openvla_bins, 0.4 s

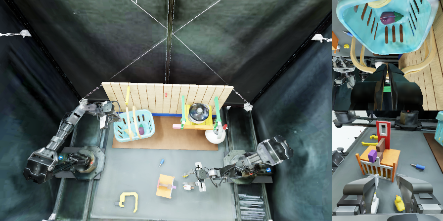R 102 386 1068, -92 24 31, -9 -90 43, 33. L -260 52 1079, 74 28 61, -3 -90 44, 0. Camera 1228, 2 -44 -90

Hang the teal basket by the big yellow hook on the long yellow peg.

147 160 138 115 129 152 136 128 128 128 128 128 128 0
